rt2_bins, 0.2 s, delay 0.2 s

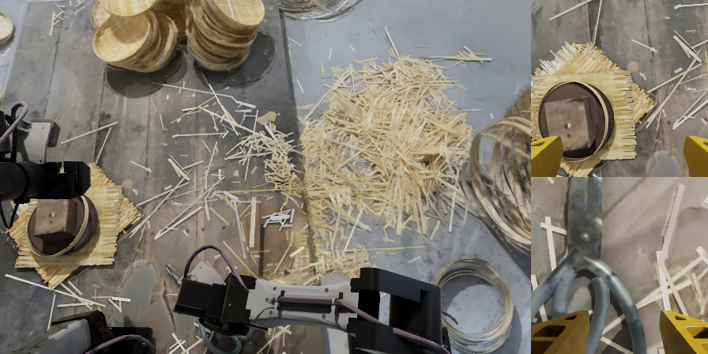R 89 62 119, 20 23 -95, 80 -60 2, 44. L 278 352 335, 48 0 -88, -1 -100 -1, 76. Camera -29 -39 984, 43 1 -90, 1 -100 -1

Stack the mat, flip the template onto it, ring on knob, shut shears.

0 128 128 140 129 129 128 133 128 128 128 128 128 128 47
